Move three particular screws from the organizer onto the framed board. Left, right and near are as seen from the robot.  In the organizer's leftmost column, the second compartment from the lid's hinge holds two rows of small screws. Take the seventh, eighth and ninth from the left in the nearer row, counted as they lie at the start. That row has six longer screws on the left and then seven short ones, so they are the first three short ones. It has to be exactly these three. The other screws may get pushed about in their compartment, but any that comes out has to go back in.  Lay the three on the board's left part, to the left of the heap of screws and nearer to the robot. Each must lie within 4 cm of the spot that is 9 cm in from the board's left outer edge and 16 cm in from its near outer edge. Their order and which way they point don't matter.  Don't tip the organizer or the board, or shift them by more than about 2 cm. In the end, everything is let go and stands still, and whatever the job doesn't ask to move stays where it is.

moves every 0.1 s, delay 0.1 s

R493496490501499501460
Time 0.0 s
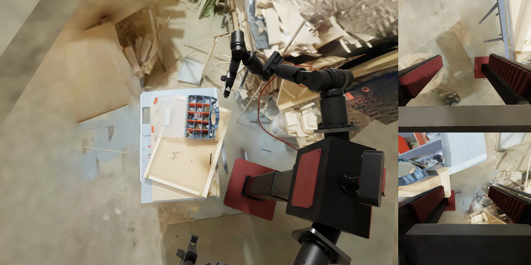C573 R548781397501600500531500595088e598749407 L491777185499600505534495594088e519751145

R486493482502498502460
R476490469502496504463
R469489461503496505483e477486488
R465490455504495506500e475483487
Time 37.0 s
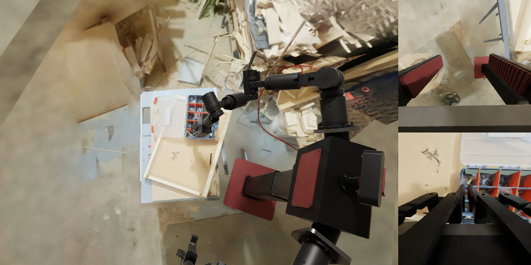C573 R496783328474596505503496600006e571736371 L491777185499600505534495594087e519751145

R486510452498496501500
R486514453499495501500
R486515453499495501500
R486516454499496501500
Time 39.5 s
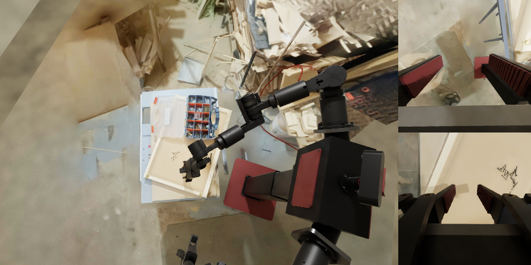C573 R480798276469595496486500599053e568719333 L491777185499600505534495594087e519751145

R519476524500500500512e495515536
R522481529e497517541
R524485532
R523491529
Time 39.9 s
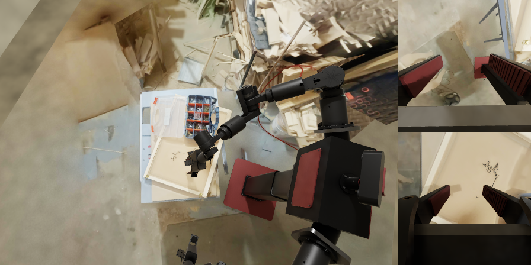C573 R488788285469595496487500599069e567725346 L491777185499600505534495594087e519751145

R520494526
R514497519
R510498514
R505500507
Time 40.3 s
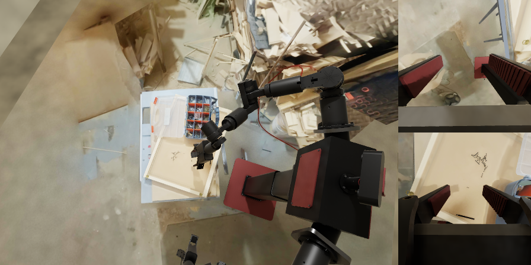C573 R495786294469595496487500599069e568730356 L491777185499600505534495594087e519751145

R501500502
hold
hold
R499504505500500497461
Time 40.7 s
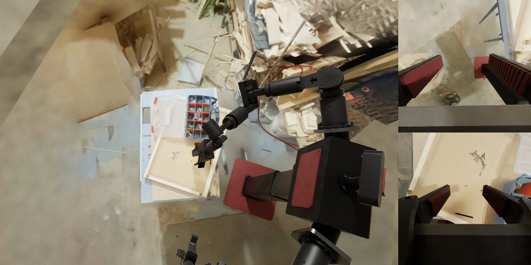C573 R496786295469595496486500599069e569731358 L491777185499600505534495594087e519751145

R498508510501500495461
R497513516501501492471
R496516519501501490491
R495519521501501489506
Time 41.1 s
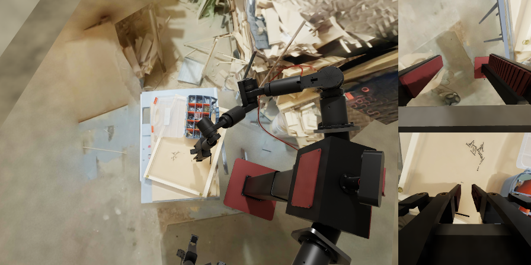C573 R496791300478598497486500599025e568729357 L491777185499600505534495594087e519751145

R495522522502501488500
R496524519502502488500
R496525515501502488500
R498520509501501493500
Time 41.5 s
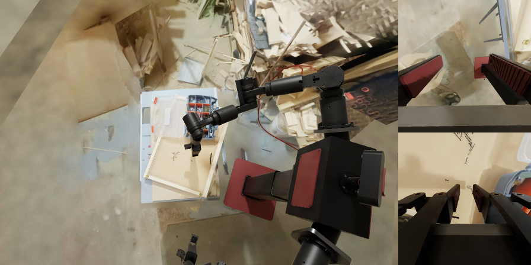C573 R494801309495600499487500599028e565723354 L491777185499600505534495594087e519751145

R499514504
R499509501
R500506500
R500503500
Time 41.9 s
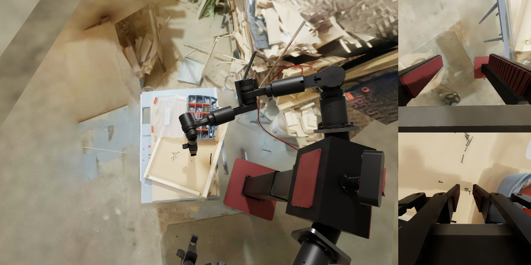C573 R493805310498600500488500599028e564720351 L491777185499600505534495594087e519751145

hold
hold
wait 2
R499500500500501500488
R498500499500502500488
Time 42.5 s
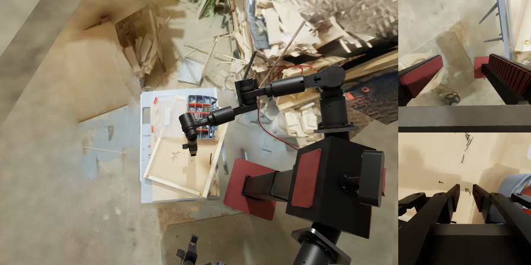C573 R493805310498600500488500599027e564720351 L491777185499600505534495594087e519751145

R498500500500502500492
hold
R498500499500502500500
R497500500
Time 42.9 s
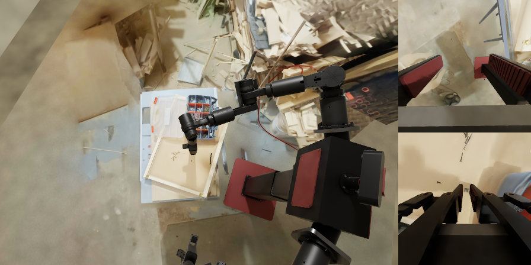C573 R493806311499600500490500599015e564720351 L491777185499600505534495594087e519751145

R497499500500502500500
hold
R498500499500502500500
R498500499500503500500
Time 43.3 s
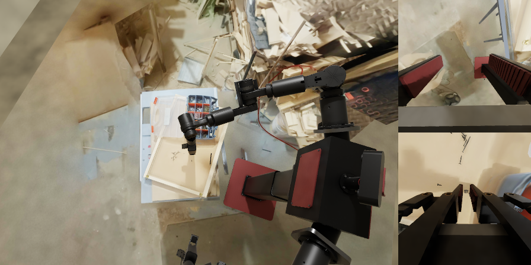C573 R492806311499600500493500600015e563718349 L491777185499600505534495594087e519751145

R498500499
R498500500500502500500
R499501501
R500502501
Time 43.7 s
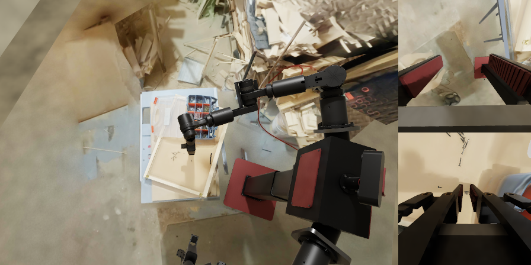C573 R492806310499600500496500600015e563717348 L491777185499600505534495594087e519751145

hold
R500502500
R500502500
R500502500
R501502500
R501503500
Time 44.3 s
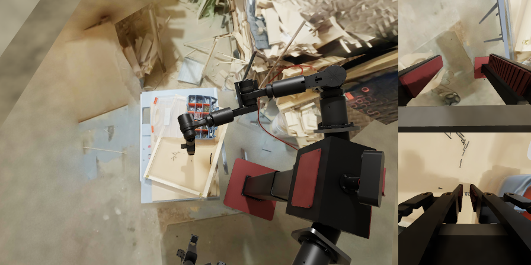C573 R491807310498600500496500600015e563717348 L491777185499600505534495594087e519751145

R500502501
R500502501
R500502500
R501503500
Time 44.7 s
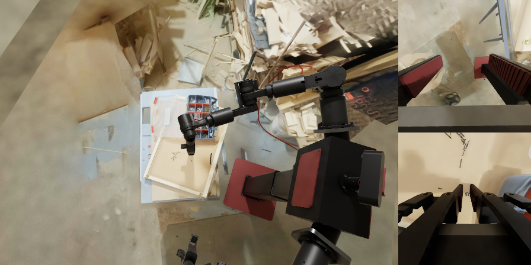C573 R491807310498600500496500600015e563718348 L491777185499600505534495594087e519751145

R501502500
R501502501
R500500500
R500500500
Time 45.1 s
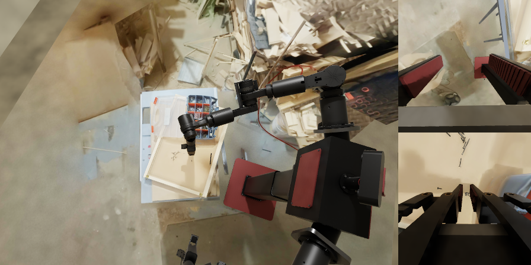C573 R491808310498600500496500600015e564718348 L491777185499600505534495594087e519751145

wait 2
R500500501
R501501501
R502502501
R503502501
R502501501
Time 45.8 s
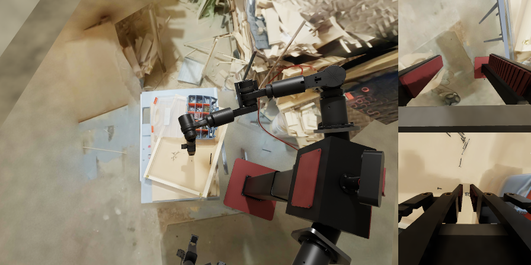C573 R491808310497600500496500600015e564719349 L491777185499600505534495594087e519751145

R502502502
R502502502
R502502501
R503502502
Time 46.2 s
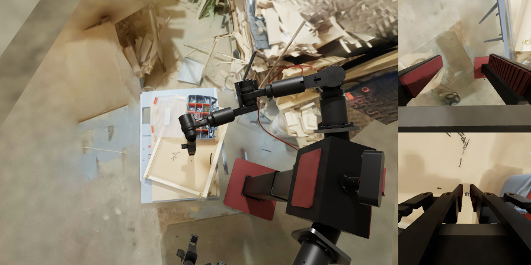C573 R491808310497600500496500600015e564720350 L491777185499600505534495594087e519751145

R503502503
R503502503
R503503502
R503504501
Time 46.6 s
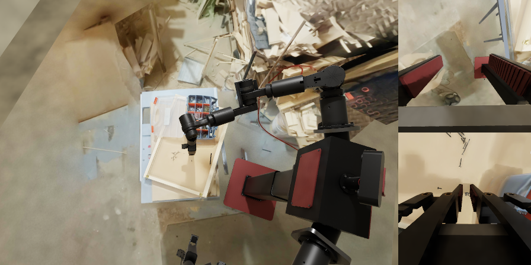C573 R491808310496600499495501600015e564721350 L491777185499600505534495594087e519751145

R503504501
R502504502
R502505501
R503505501
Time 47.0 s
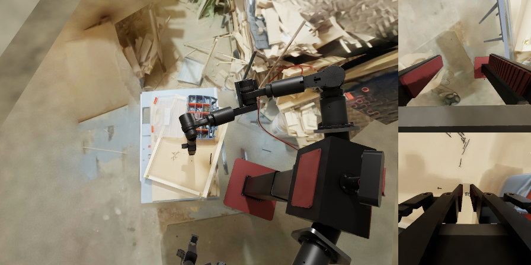C573 R491808310497600499495501600015e564721351 L491777185499600505534495594087e519751145

R503504502
R503504502
R503504501
R503504502
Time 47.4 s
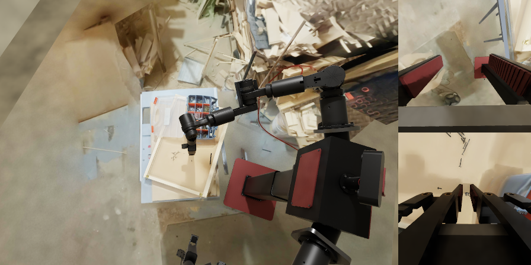C573 R491808310496600499495501600016e564721351 L491777185499600505534495594087e519751145

R503504502
R503504502
R503504502
R503504501
R501502501
R499499501
hold
R501501501
R501501501
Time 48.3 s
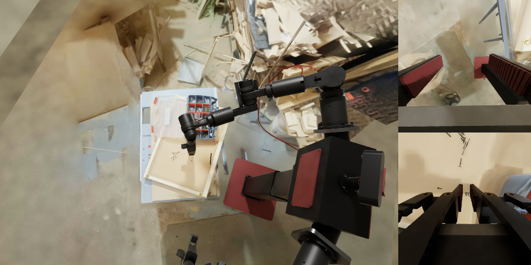C573 R491808310497600499496501600016e564720350 L491777185499600505534495594087e519751145

R502501501
R502501501
R501501501
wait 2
R500500500
hold
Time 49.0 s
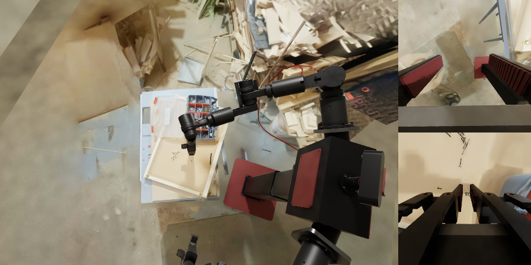C573 R491808310497600499496501600016e564720350 L491777185499600505534495594087e519751145

hold
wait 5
R501501501
R502500501
R503500501
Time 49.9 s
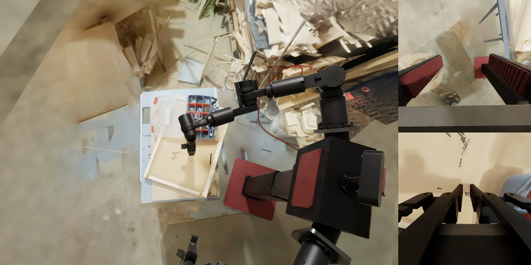C573 R491808310497600500496500600016e564719349 L491777185499600505534495594087e519751145

R503500501
R503500501
R503500502
hold
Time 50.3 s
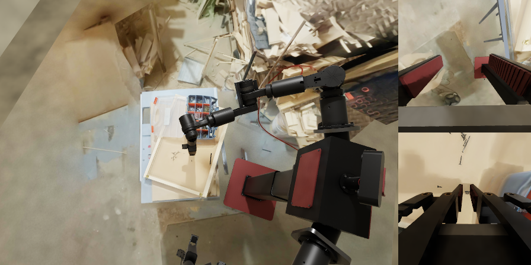C573 R492808310497600500495500600016e564720350 L491777185499600505534495594087e519751145

hold
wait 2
R500500500
hold
hold
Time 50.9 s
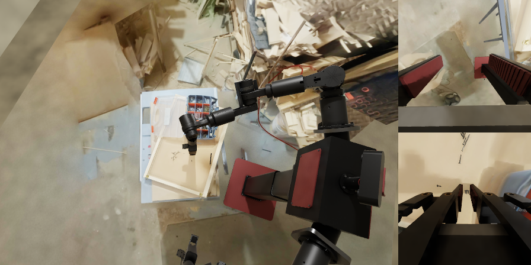C573 R493808310498600500496500600016e564721350 L491777185499600505534495594087e519751145

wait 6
R499500500
R498500500
hold
hold
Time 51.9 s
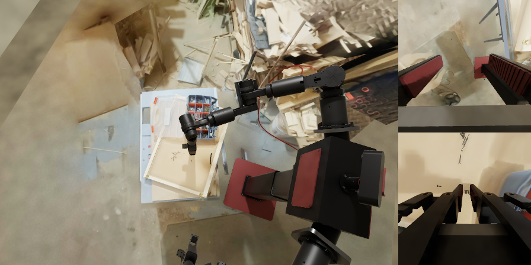C573 R493808310498600499496500600016e564720350 L491777185499600505534495594087e519751145

hold
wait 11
R499500500
R499500500500500500491
R499500500500500500491
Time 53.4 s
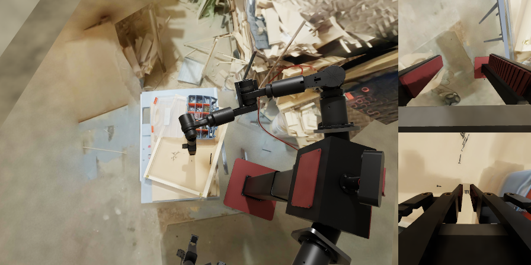C573 R493808310498600500496500600014e564720350 L491777185499600505534495594087e519751145

R499500499500500500494
hold
hold
hold
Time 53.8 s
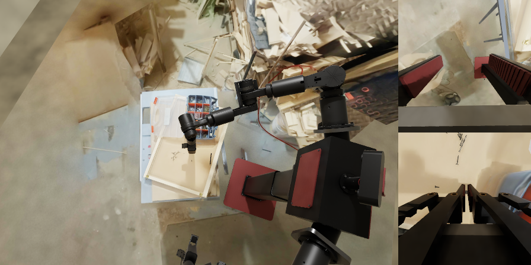C573 R492808311498600500496500600005e564719350 L491777185499600505534495594087e519751145

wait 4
R499497498
R497494498
R497492498
R499492498
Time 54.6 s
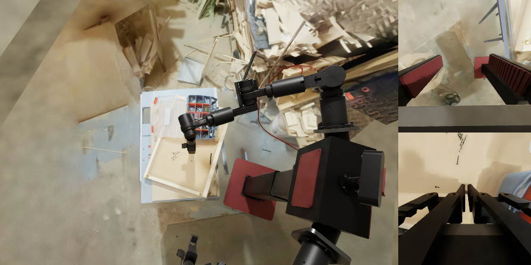C573 R492808311499600500496500600006e564719349 L491777185499600505534495594087e519751145

R500490497
R500488496
R500492497
R500497499
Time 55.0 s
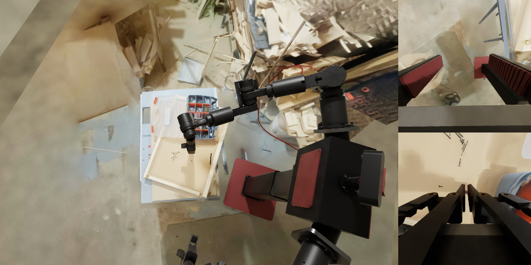C573 R492804310499600500496500600006e563717349 L491777185499600505534495594087e519751145

hold
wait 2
R499498493500500501500
R497497487499499502500
R494497480499499504500
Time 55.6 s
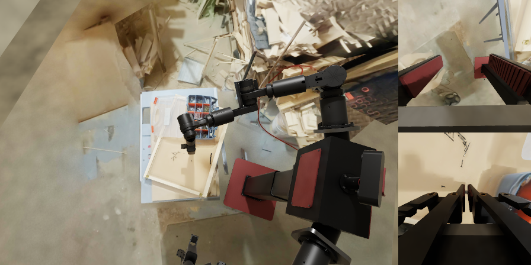C573 R492803309498600500496500600006e563716347 L491777185499600505534495594087e519751145

R492497476499499505500
R490497468500498506500
R489497464500498507500
R489498461499497507500
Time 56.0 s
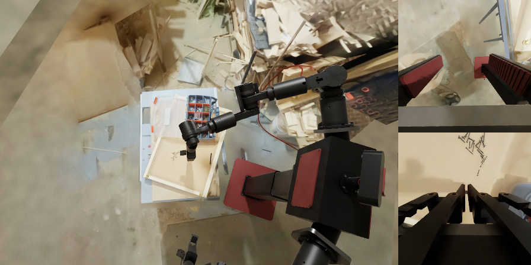C573 R487802298490600499494500600006e564715342 L491777185499600505534495594087e519751145

R488500461499497507500
R489502464499498507500
R491503467499498506500
R494505475500498504500
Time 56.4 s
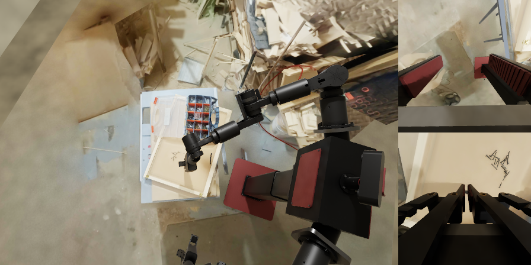C573 R483802285481598498492501600006e566712333 L491777185499600505534495594087e519751145

R496505480500499503500
R497506486
R498506490
R500504493
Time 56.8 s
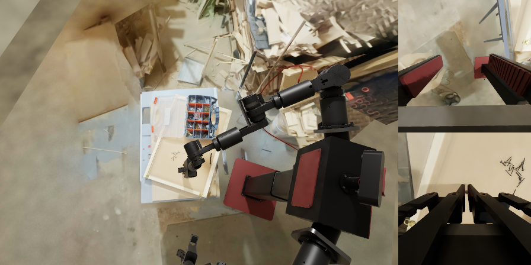C573 R480805277476597497490500600006e568705324 L491777185499600505534495594087e519751145

R500504495
R500502497
R501501498
hold
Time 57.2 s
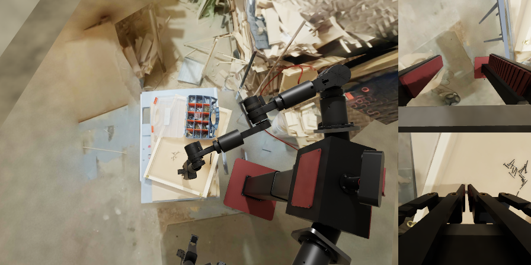C573 R479805275475597497490500599006e569702320 L491777185499600505534495594087e519751145

hold
hold
hold
hold
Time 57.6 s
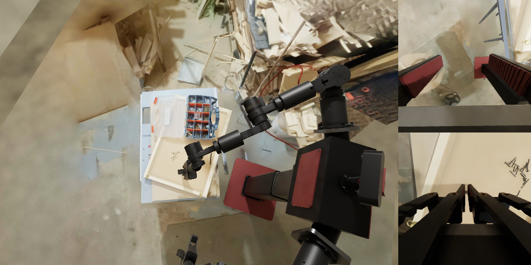C573 R480805275476597497490501599006e569702320 L491777185499600505534495594087e519751145

Re499499504
Re499498504
Re498499505
Re498499505
